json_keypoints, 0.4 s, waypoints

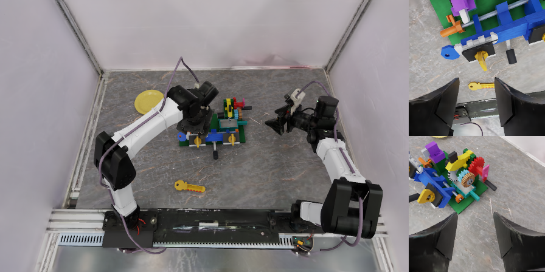R 345 -221 188, 61 73 -30, 77 -64 -1, 60. L 287 68 171, 32 -4 -95, -27 -96 -5, 56. Camera -160 0 962, 48 4 -88, 2 -100 -3
{"right": {"points": [271.8, -308.8, 223.5, 314.5, -195.2, 187.8, 375.6, -246.3, 187.4]}, "left": {"points": [249.1, 73.7, 285.0, 277.3, 31.9, 169.7, 297.7, 104.8, 173.1]}}

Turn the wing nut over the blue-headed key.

{"right": {"points": [271.8, -308.7, 223.6, 314.7, -195.3, 188.0, 375.4, -246.0, 187.5]}, "left": {"points": [260.5, 58.4, 288.0, 295.1, 21.8, 172.5, 290.5, 98.2, 172.3]}}
